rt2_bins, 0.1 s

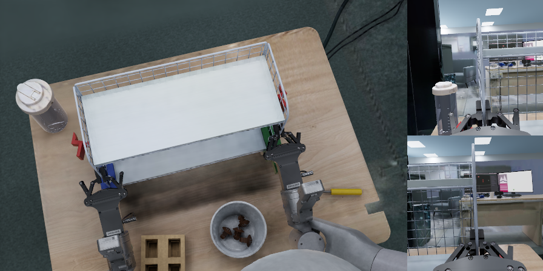R 415 -171 186, 95 0 32, 0 -100 0, 4. L 415 223 186, 95 -1 31, -1 -100 1, 4. Camera 110 77 1217, 30 -8 -95, -25 -97 0

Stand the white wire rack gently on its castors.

0 126 128 128 128 128 128 255 126 128 128 128 128 128 252
